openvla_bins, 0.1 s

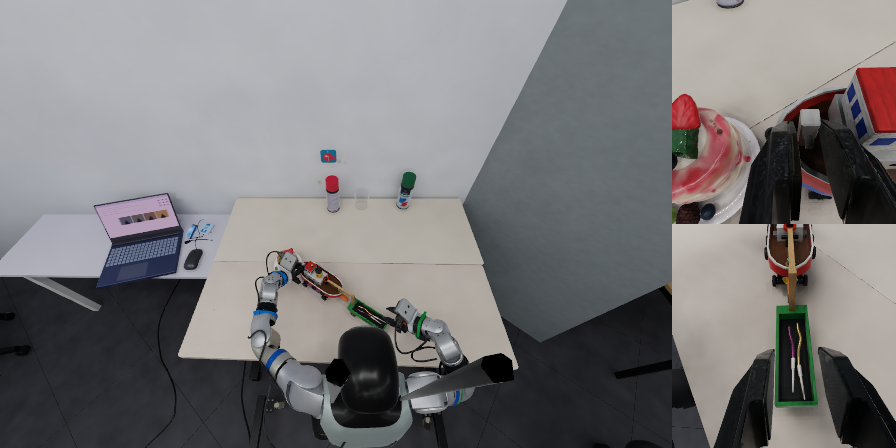R 168 295 851, -71 -4 71, 56 -65 52, 29. L -136 163 1022, 51 -25 82, 82 43 -38, 18. Camera 1008, -3 -62 -78

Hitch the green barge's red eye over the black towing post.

128 128 128 128 128 128 93 125 129 123 128 128 128 53
